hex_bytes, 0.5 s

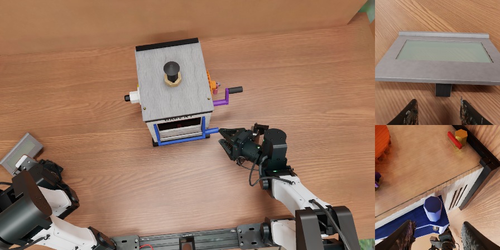R 103 832 258, -75 38 54, 9 87 -49, 36. L -522 915 178, -74 46 49, 55 -2 83, 36. Camera 947, -1 94 34, 100 1 0

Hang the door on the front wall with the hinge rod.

8007F38D78028017FE9CF8018018C080C8127EF9C7
